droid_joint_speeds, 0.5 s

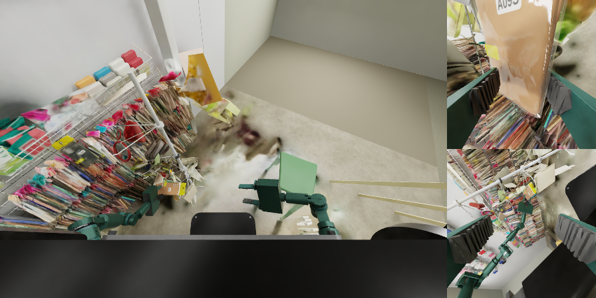R joints -121 106 110 -103 64 78 12, 245 -97 873, 20 88 -44, -55 -27 -79, 80. L joints 76 89 -47 6 130 34 -99, 348 428 557, 69 -3 -73, -73 -1 -69, 53. Torso joints 37. Base. Camera 60 -1 1590, 51 0 -86, 0 -100 0

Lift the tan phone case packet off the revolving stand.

[-0.01, 0.01, 0.00, -0.07, -0.02, 0.02, 0.05, 0.00, 0.20, -0.16, -0.16, -0.56, -0.28, -0.17, 0.51, 0.87, 0.000, 0.000, -0.001, 0.001]
